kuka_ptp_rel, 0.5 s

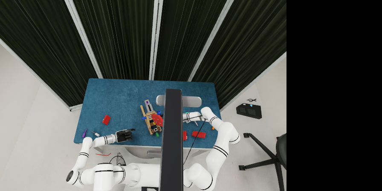R joints 59 -68 14 -67 11 -52 22, 365 -55 240, -27 89 36, 41 44 -80, 23, tips -9 79 131, -8 126 138, -15 90 84, -33 89 79, -52 94 76. L joints 7 -104 -71 -79 -124 64 129, 289 131 195, 20 -76 62, 35 -53 -77, 36, tips -7 64 136, -5 122 143, 5 84 86, 23 85 82, 42 91 79. Camera -11 51 1268, 48 1 -88, 4 -100 1

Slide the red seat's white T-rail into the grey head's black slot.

R: PTP_REL {A1 -5.48, A2 -11.47, A3 1.07, A4 -1.36, A5 5.46, A6 -2.47, A7 2.49}
R: GRIP(0.0)
L: PTP_REL {A1 0.71, A2 -0.38, A3 0.46, A4 -2.18, A5 0.08, A6 -1.03, A7 -0.84}
L: GRIP(33.2)
